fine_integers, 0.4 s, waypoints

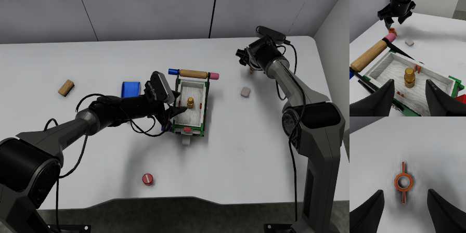R 548 -271 59, 46 -21 -86, -44 -90 -2, 56. L 367 -7 134, 33 -79 -51, -93 -38 0, 43. Camera 9 2 853, 40 0 -92, -1 -100 -1
54761,-27051,5921,28580,-6733,7785,5550,36700,-669,13379,19398,-13067,11045,4274

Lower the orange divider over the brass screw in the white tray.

56777,-27496,2042,28567,-6499,7867,5618,36697,-681,13381,19399,-13066,11044,4290
